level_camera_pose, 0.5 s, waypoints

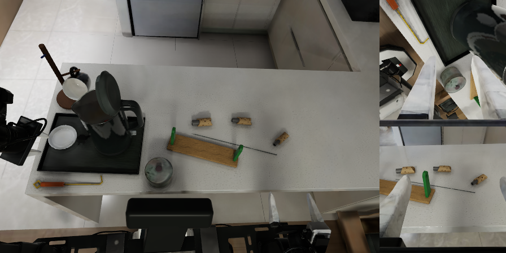R 329 634 146, -3 5 100, 100 0 3, 97. L -344 609 267, 10 94 34, 34 -35 87, 37. Camera 871, 8 87 48, 100 -9 0
R582659287497505600600500503097 L414652317510594534534465587037

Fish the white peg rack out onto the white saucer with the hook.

L397700306514599500496501600036
